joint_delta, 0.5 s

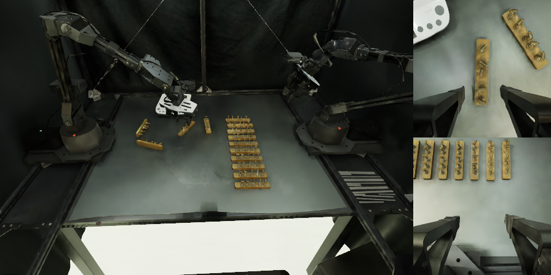R joints -73 -52 60 33 73 -79, 95 -322 161, 1 57 -82, 100 -1 1, 54. L joints 2 8 29 27 45 -74, 89 96 55, 32 -18 -93, -48 -88 0, 44. Camera -696 24 588, 79 -3 -62, -4 -100 -1

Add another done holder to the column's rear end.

L501556531551417437501
